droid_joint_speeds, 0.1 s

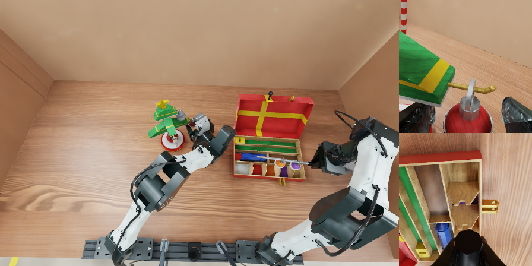R joints -35 109 102 -88 -10 61, 288 -421 165, 3 23 -97, -99 12 0, 17. L joints -43 136 89 5 -76 -44, 484 28 113, 79 60 -14, 61 -79 4, 50. Camera 54 -19 862, 45 2 -89, 3 -100 -1

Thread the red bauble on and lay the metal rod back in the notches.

[0.00, 0.00, 0.00, 0.00, 0.00, 0.00, 0.86, 0.00, -0.01, 0.00, 0.01, 0.02, 0.00, 0.48]
